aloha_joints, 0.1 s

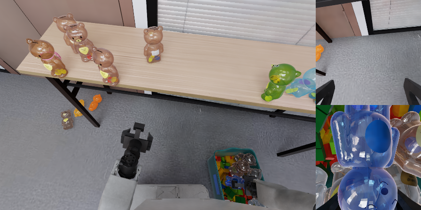R joints -10 -47 85 51 0 -22 5, 185 -519 209, 13 -29 -95, 99 -7 15, 62. L joints -32 7 -11 -119 -6 34 -3, 398 144 606, 79 -8 -60, -20 -97 -13, 89. Torso joints -453. Base. Camera 159 58 1321, 48 0 -88, 0 -100 0
[-0.559, 0.128, -0.199, -2.068, -0.102, 0.585, -0.055, 0.99, -0.175, -0.812, 1.487, 0.890, 0.008, -0.377, 0.080, 0.69, -0.453, 0.000, 0.000, 0.000]

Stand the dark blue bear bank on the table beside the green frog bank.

[-0.559, 0.128, -0.199, -2.068, -0.102, 0.585, -0.055, 0.99, -0.176, -0.805, 1.487, 0.884, 0.009, -0.381, 0.080, 0.56, -0.453, 0.000, 0.000, 0.000]
